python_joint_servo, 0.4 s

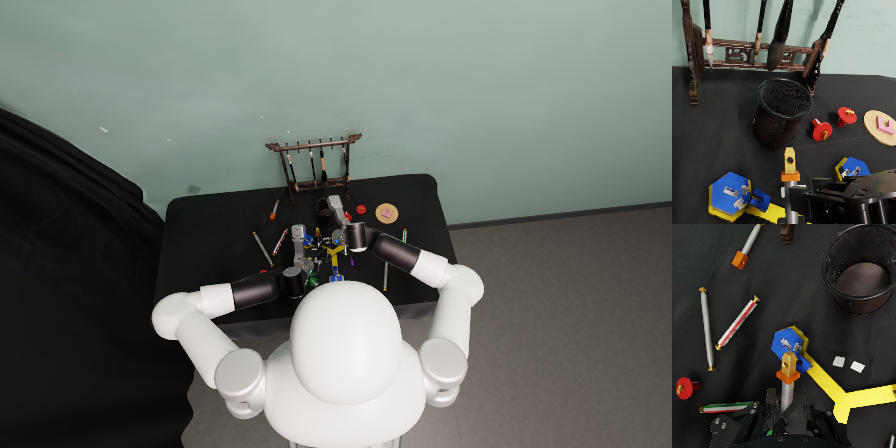R joints 66 27 -73 -91 128 32 -52, 491 50 144, 37 47 -81, 26 -88 -39, 26. L joints -68 45 100 -113 -106 -6 49, 468 67 108, 72 -28 -64, -15 -96 25, 12. Camera 0 -2 1267, 44 0 -90, -5 -100 -2
right.servo_j([1.155, 0.469, -1.279, -1.590, 2.238, 0.566, -0.914])
right.gripper.move(0.026)
left.servo_j([-1.186, 0.785, 1.746, -1.975, -1.848, -0.110, 0.863])
left.gripper.move(0.012)

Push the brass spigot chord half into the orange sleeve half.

right.servo_j([1.141, 0.434, -1.295, -1.531, 2.201, 0.573, -0.864])
left.gripper.move(0.000)
